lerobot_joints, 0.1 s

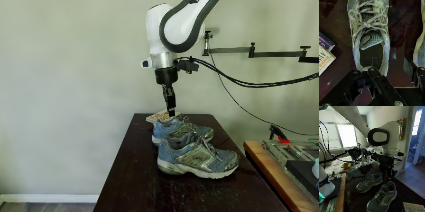R joints 3 10 -24 -129 -4 133 -27, 470 -197 155, -14 -7 -99, -17 98 -5, 46. Camera 465 387 377, 8 -94 -33, -100 -8 0
{"j1.pos": 3.1, "j2.pos": 10.3, "j3.pos": -23.8, "j4.pos": -129.0, "j5.pos": -3.6, "j6.pos": 132.9, "j7.pos": -27.0, "grip.pos": 52}

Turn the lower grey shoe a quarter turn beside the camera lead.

{"j1.pos": 2.9, "j2.pos": 11.1, "j3.pos": -23.6, "j4.pos": -128.6, "j5.pos": -2.6, "j6.pos": 133.3, "j7.pos": -28.0, "grip.pos": 51}
